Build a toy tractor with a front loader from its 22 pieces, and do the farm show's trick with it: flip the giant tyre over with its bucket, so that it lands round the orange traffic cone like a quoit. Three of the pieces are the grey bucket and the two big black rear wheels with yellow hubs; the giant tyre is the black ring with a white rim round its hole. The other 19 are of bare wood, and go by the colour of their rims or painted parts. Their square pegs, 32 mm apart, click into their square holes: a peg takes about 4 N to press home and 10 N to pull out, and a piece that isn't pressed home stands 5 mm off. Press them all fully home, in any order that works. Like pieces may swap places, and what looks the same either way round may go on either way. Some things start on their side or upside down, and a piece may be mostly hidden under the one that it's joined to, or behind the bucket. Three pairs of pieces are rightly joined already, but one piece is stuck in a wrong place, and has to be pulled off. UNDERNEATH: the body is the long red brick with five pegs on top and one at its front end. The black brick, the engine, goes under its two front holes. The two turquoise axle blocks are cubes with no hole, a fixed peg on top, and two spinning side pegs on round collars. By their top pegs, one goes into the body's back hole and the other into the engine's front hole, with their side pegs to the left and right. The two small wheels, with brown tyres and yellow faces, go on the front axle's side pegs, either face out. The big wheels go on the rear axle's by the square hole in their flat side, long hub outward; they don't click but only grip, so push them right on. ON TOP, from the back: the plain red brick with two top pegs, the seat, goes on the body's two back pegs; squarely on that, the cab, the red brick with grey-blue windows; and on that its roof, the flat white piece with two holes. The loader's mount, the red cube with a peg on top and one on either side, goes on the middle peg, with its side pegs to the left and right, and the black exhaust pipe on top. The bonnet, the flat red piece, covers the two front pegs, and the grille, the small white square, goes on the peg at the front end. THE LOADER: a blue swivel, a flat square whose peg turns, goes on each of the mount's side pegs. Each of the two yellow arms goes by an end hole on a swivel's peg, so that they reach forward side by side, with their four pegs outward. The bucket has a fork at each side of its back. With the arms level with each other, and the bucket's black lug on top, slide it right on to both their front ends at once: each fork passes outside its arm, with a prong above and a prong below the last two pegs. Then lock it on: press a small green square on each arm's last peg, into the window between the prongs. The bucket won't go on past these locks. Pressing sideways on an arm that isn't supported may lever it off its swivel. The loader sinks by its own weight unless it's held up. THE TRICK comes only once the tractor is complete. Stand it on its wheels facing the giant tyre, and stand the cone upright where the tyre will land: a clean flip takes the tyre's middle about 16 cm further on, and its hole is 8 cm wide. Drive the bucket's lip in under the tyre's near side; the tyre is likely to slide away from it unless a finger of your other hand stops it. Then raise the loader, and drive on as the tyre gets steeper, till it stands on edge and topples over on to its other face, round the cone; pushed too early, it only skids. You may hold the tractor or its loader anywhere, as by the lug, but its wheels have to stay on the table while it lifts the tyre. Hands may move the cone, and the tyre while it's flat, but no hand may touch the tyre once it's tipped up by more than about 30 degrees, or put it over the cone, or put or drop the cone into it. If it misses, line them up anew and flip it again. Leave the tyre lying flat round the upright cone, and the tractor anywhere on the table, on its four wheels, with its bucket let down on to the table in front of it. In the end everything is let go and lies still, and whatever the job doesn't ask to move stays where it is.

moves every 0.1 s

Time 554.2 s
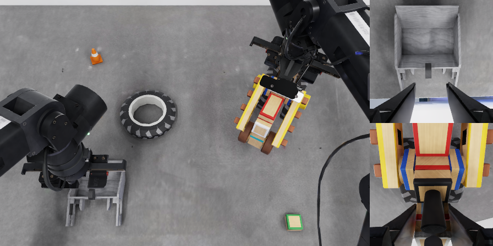C559 R558632361519592535413499549031 L456650304501600500600499499035

L497509499
L498509498
L498508498
L497508499
L497506499
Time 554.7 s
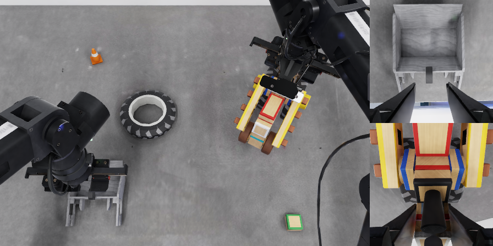C559 R558632361519592535413500549031 L456654303500600500600500499035

L497503499
L498501499
L497501499
L497501498
L498501498
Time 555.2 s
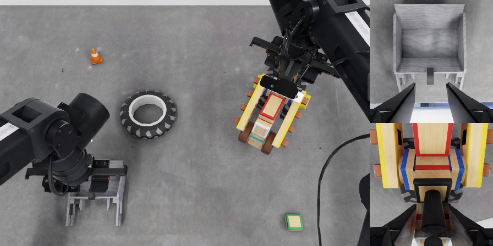C559 R558632361519592535413500549031 L455655303500600500600500500035

hold
hold
hold
L500506500
L500511501
